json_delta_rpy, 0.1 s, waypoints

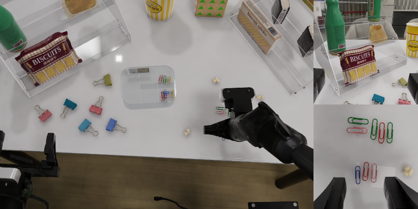R 252 -174 52, 24 2 -97, 7 -100 -1, 39. L 180 289 178, 100 -1 -3, -1 -100 -6, 90. Camera 7 6 850, 36 1 -93, 4 -100 0

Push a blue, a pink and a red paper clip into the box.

{"right": {"position": {"x": -2.3, "y": -2.0, "z": -10.9}, "rotation": {"roll": -0.4, "pitch": 1.4, "yaw": -0.4}, "grip": 0.44}, "left": {"rotation": {"roll": -0.1, "pitch": 0.0, "yaw": 0.0}}}
